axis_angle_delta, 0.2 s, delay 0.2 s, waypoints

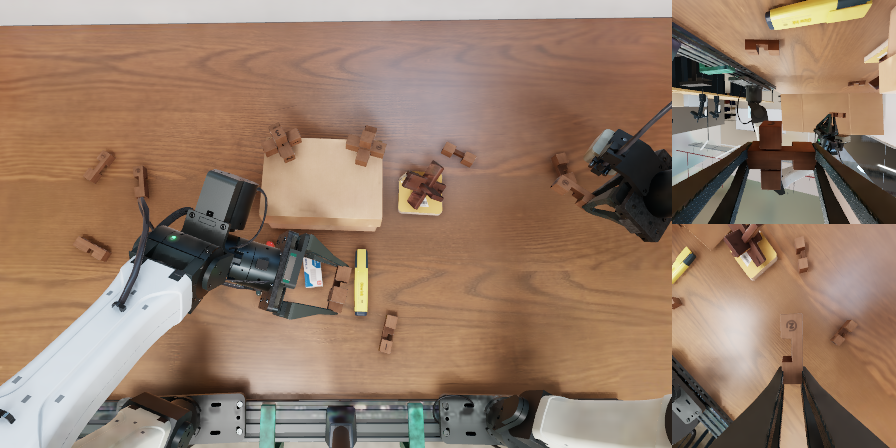R 313 -366 160, 18 27 -95, 77 -64 -4, 18. L 192 10 166, -22 -90 -37, 97 -24 0, 61. Camera 145 4 705, 25 1 -97, 0 -100 -1

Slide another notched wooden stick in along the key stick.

right position: -1.0 6.5 4.0; rotation: -0.08 -0.43 -0.90 2.0; gripper: 0.0
left position: 0.0 0.0 0.1; rotation: -0.04 0.38 0.92 0.4; gripper: 2.0
